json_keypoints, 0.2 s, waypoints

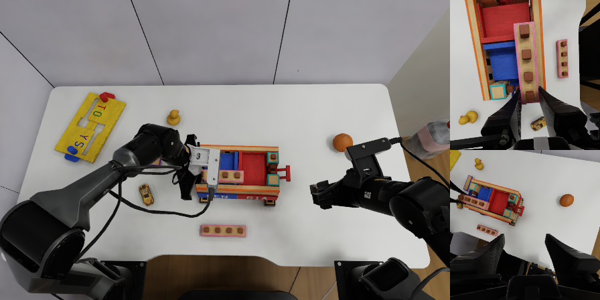R 192 -203 239, 39 25 -89, 26 -95 -15, 82. L 256 99 130, -1 -26 -97, -100 3 0, 31. Camera 12 8 854, 40 3 -92, 0 -100 -4
{"right": {"points": [145.2, -232.2, 345.1, 179.5, -154.3, 246.4, 205.5, -251.3, 231.2]}, "left": {"points": [257.0, 130.8, 246.0, 230.4, 100.2, 130.2, 281.4, 98.6, 130.1]}}

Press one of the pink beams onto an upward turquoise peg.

{"right": {"points": [144.7, -233.2, 344.7, 179.0, -154.8, 246.4, 205.2, -251.4, 230.8]}, "left": {"points": [254.2, 133.9, 225.9, 237.1, 108.0, 109.5, 257.1, 107.1, 108.5]}}
